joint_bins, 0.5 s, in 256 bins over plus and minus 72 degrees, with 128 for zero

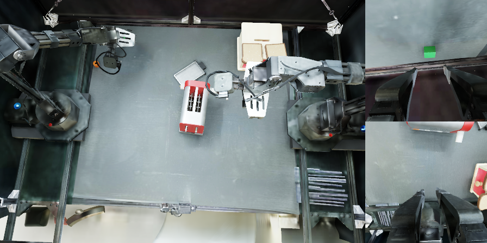R joints -1 -15 11 1 87 1, -3 -170 262, 0 9 -100, 100 -1 0, 17. L joints 48 2 43 46 25 106, 331 265 64, 52 -7 -85, 13 99 0, 43. Camera -277 1 1035, 26 2 -97, 4 -100 -1

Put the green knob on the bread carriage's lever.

128 127 128 128 128 128 68 129 130 127 128 127 128 186
